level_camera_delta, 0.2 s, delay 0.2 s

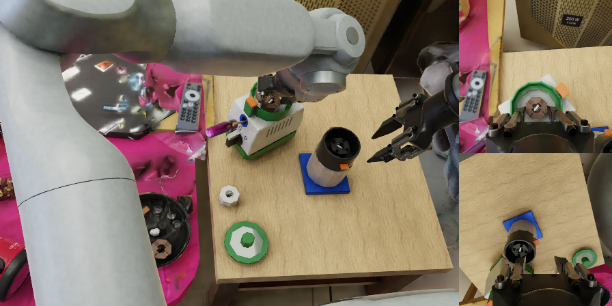R 336 673 438, -32 94 10, -29 0 -96, 47. L 180 737 565, -2 92 39, 100 1 4, 35. Camera 869, 12 85 51, 99 -14 0

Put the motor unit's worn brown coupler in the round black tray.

R500500500500500500499 L500502499499488499465
